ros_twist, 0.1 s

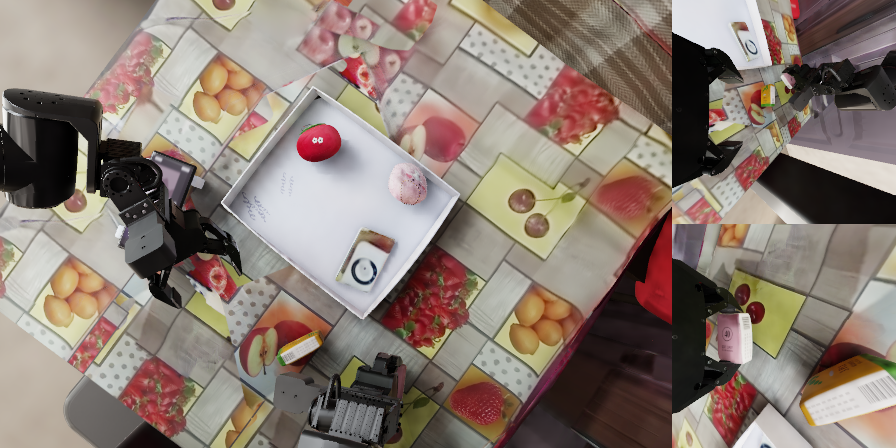R 250 -188 25, 18 -29 -94, 84 55 0, 69. L 201 119 127, -30 -77 -56, -93 36 0, 89. Camera 372 33 937, 2 1 -100, 65 -76 0

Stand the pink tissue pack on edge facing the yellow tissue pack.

right_twist: {linear: {x: -0.005, y: -0.001, z: 0.079}, angular: {x: 0.00, y: 0.00, z: 0.00}}
right_gripper: {position: 0.052}
left_twist: {linear: {x: 0.000, y: 0.000, z: 0.000}, angular: {x: 0.00, y: 0.00, z: 0.00}}
left_gripper: {position: 0.090}
